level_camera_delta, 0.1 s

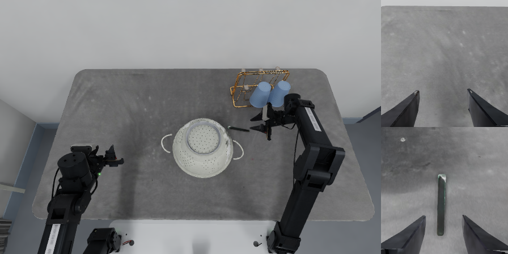R 274 803 403, -69 71 15, 21 -1 98, 37. L -300 647 234, -2 57 82, 100 0 2, 49. Camera 870, -1 90 44, 100 1 0

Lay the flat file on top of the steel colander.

R491507501499501501499 L500500500500500500501
